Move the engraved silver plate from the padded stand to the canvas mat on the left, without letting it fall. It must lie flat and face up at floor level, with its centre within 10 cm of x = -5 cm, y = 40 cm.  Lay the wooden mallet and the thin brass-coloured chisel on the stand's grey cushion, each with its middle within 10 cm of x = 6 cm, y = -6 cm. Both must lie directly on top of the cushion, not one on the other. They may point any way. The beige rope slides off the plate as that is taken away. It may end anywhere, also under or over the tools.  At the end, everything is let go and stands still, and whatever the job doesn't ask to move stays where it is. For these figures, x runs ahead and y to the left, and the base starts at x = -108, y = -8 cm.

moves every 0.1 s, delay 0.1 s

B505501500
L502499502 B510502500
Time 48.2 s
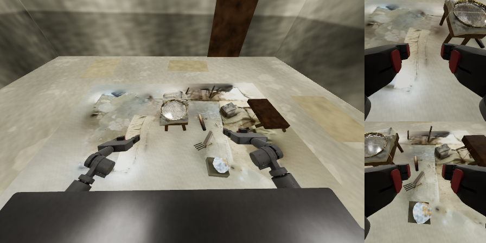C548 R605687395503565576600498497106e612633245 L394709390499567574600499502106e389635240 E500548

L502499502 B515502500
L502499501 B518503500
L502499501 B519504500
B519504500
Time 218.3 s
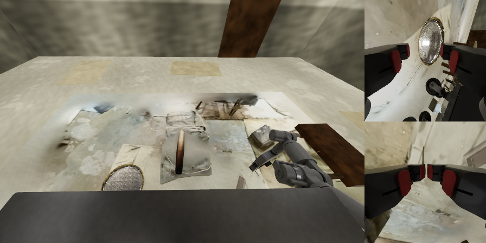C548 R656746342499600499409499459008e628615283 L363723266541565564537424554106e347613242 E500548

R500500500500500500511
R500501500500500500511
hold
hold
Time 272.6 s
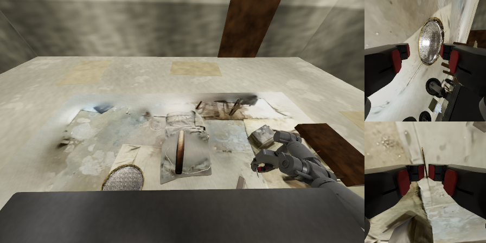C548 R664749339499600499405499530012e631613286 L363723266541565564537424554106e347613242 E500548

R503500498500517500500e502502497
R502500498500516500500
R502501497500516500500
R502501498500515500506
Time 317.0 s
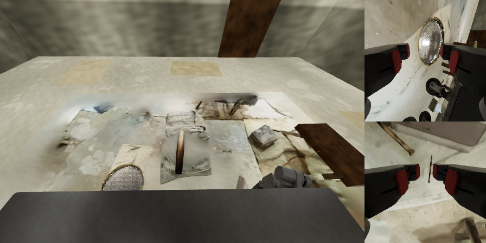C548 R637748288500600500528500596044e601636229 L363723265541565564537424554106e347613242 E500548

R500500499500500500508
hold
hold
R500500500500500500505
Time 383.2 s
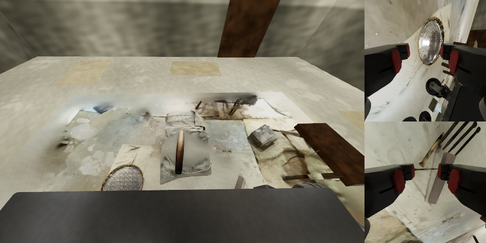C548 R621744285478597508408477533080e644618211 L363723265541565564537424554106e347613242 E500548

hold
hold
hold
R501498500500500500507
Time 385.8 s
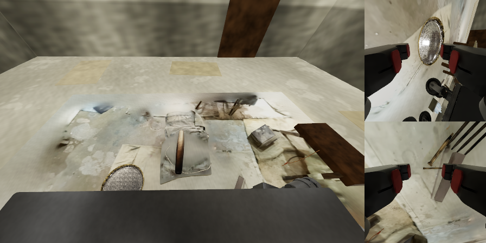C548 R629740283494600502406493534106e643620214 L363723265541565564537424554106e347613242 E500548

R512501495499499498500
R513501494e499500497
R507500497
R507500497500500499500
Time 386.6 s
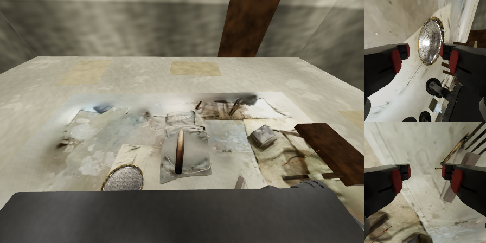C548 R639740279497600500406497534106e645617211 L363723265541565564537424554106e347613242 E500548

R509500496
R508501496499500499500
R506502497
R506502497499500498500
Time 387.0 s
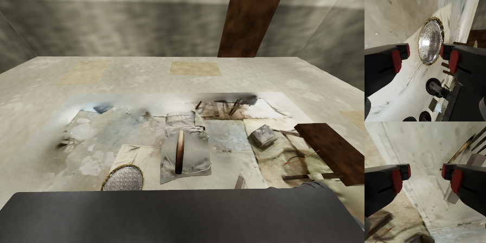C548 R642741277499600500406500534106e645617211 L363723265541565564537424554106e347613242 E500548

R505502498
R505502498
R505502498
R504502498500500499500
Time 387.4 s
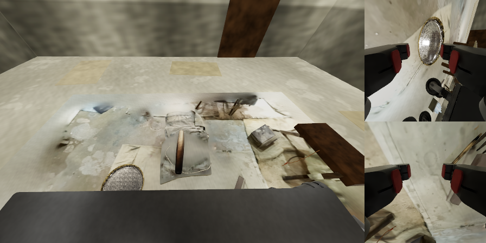C548 R645742277501600499406501534106e646617211 L363723265541565564537424554106e347613242 E500548

R504501498
R504501499500500499500
R503501499
R501503499499500499500
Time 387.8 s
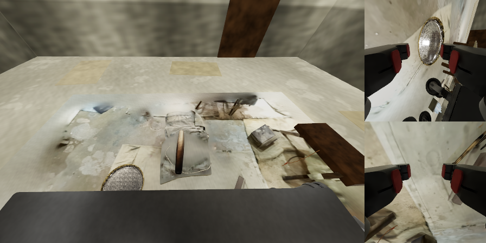C548 R646742276503600499406503534106e646616211 L363723265541565564537424554106e347613242 E500548

R501504500
R501504500
R501504500500500499500
R501505499e493505500
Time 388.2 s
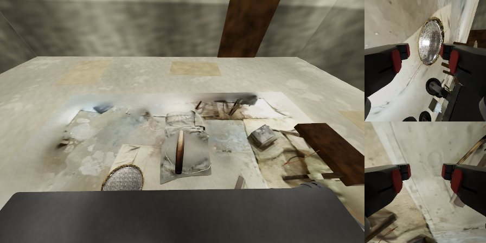C548 R647744275504600498406505534106e645617211 L363723265541565564537424554106e347613242 E500548

R500505500500500499500
R500504500
hold
hold
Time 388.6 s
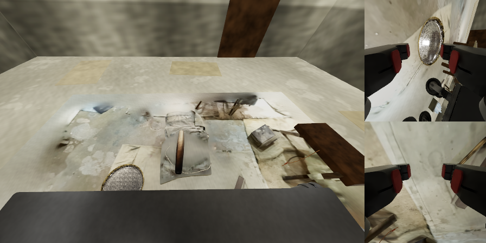C548 R647745275505600498406505534106e643618211 L363723265541565564537424554106e347613242 E500548

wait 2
R499501501
R498503501
R497502502
R496501502
R497501501
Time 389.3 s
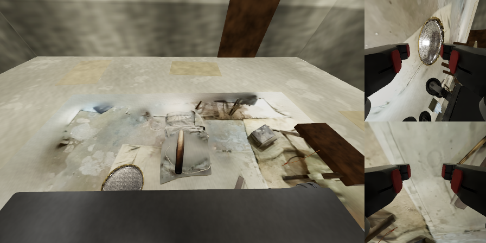C548 R647746276505600498406506533106e643619212 L363723265541565564537424554106e347613242 E500548

R497501501
R497500501
R498500500
hold
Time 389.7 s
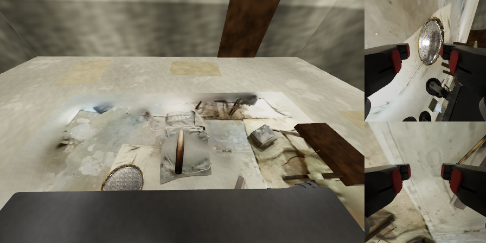C548 R646746276505600498406506534106e642619212 L363723265541565564537424554106e347613242 E500548

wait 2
R499501501
R498501501
R498500501
R498499500
R498498500500500501500
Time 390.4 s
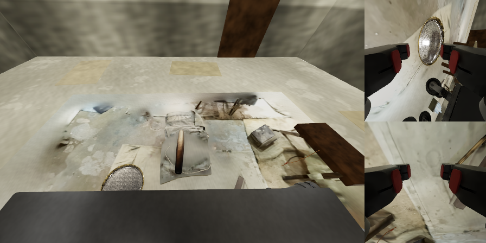C548 R646746276506600498406506534106e642619212 L363723265541565564537424554106e347613242 E500548

R499498500501500502500
R500498500501500502500
R499498501501500503500
R499498501
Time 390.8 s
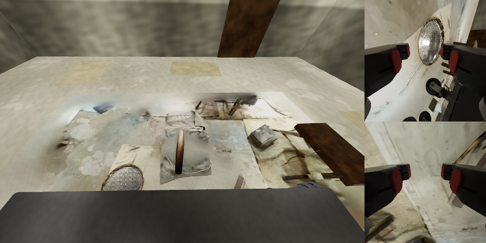C548 R644745277502600499406502534106e643619211 L363723265541565564537424554106e347613242 E500548

R500498500501500502500
hold
hold
hold
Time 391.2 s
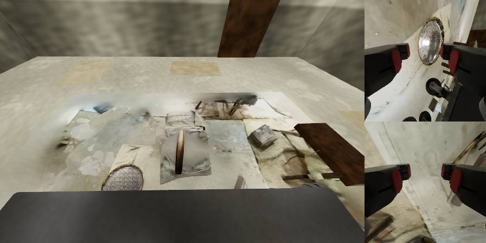C548 R644744277500600500406500534106e644617210 L363723265541565564537424554106e347613242 E500548

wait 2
R499499500500500501500
R499497500501501502500
R499497500501501503500
R499498500
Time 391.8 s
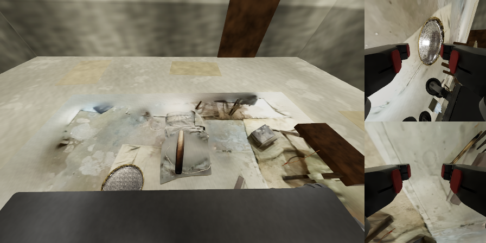C548 R643743277497600501406497535106e645617210 L363723265541565564537424554106e347613242 E500548

R499498501501500502500
R499497501501500503500
hold
hold
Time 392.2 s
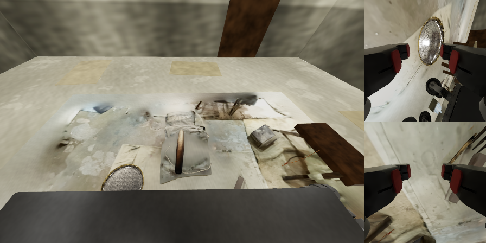C548 R643742277494600502406494535106e646616209 L363723265541565564537424554106e347613242 E500548

hold
hold
R495499503
R491497507500502499500
R490496508
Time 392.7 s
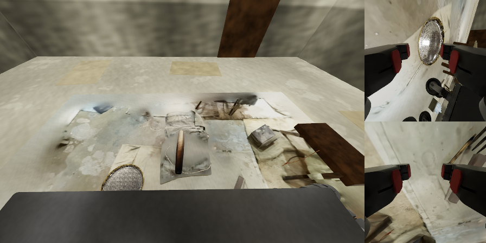C548 R642742277495600501407495535106e645616210 L363723265541565564537424554106e347613242 E500548

R489496508500502499500
R490496508499502499500
R489496508499502499500
R489497508500502499500
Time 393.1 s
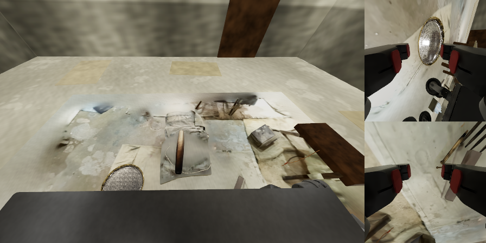C548 R637740281496600501408496538106e643619213 L363723265541565564537424554106e347613242 E500548

R489498508500502499500
R489497508500502499500
R489497507500502499500
R489499507
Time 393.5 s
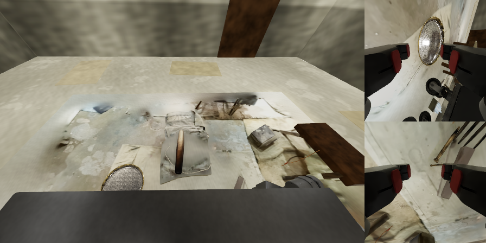C548 R632739284498600501409497541106e640622216 L363723265541565564537424554106e347613242 E500548

R489499508499502500500
R490499509
R489500509500502500500
R489500508e488508507
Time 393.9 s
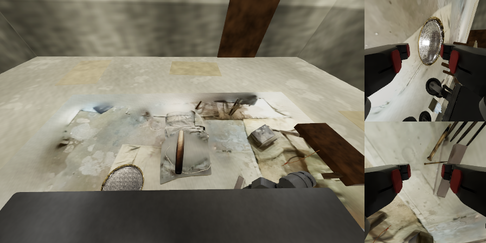C548 R628738288498600501410498543106e637624220 L363723265541565564537424554106e347613242 E500548

R489500508500502500500e488508508
R490500508
R491500508
R491500507500501499500
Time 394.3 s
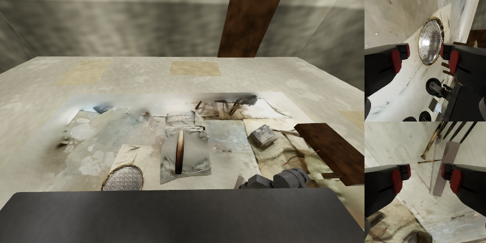C548 R623738291498600501410498544106e633627223 L363723265541565564537424554106e347613242 E500548

R493500506
R493500506500501500500
R495500504
R495500504
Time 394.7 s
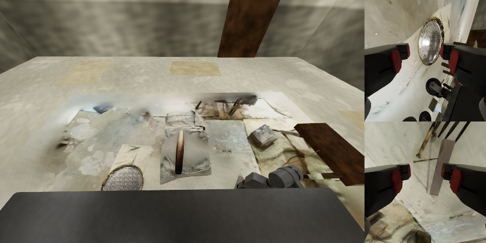C548 R621738294498600501411498545106e632628225 L363723265541565564537424554106e347613242 E500548

R495500503500501500500
R495501503
R496501503
R497500503500501500500
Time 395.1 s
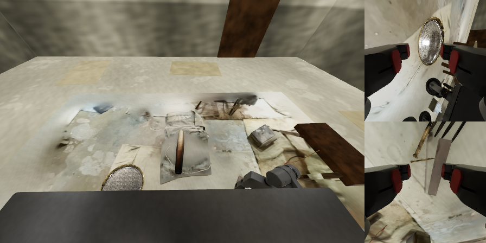C548 R618738295498600501411498546106e630629227 L363723265541565564537424554106e347613242 E500548

R497500503
R497500503
R496500503500501499500
R496500503
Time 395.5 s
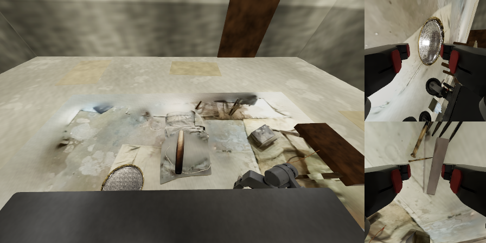C548 R617738296499600501412499547106e629629228 L363723265541565564537424554106e347613242 E500548

R496500503
R497500503
R497500503499501500500
R496501503
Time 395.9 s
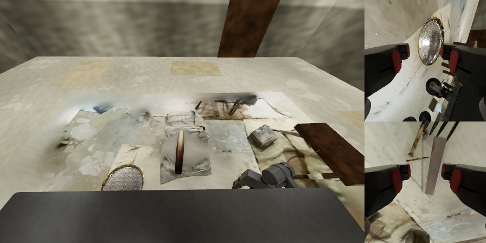C548 R616738297499600501412499548106e628630230 L363723265541565564537424554106e347613242 E500548

R496500503
R497500501
hold
hold
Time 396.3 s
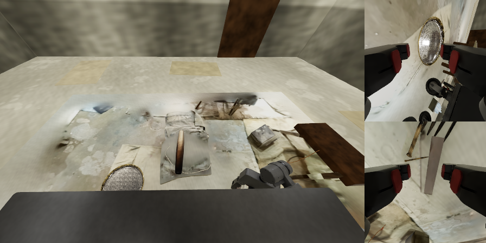C548 R614738298499600500412499548106e627630232 L363723265541565564537424554106e347613242 E500548

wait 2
R501505501499500499500
R502509503499500498500
R502510504499500497500
R501506503
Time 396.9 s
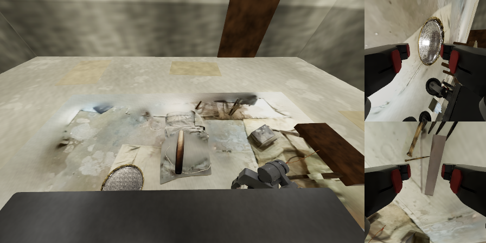C548 R615741299502600498412503548106e626631233 L363723265541565564537424554106e347613242 E500548

R500505502
R501507501499500499500
R502507501499500498500
R502506502499500498500
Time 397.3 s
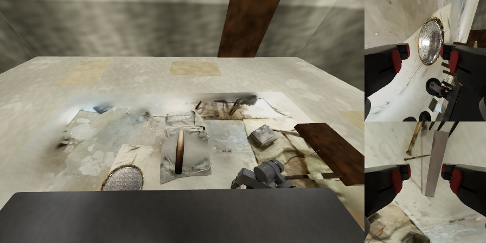C548 R616743299504600498412504548106e625631235 L363723265541565564537424554106e347613242 E500548

R501504501
R502502500
R503501498
R503502498
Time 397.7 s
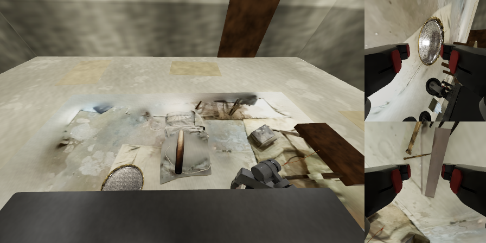C548 R616745300505600497412506548106e624631236 L363723265541565564537424554106e347613242 E500548

R504501498
R504500498
R504501498
R503501498
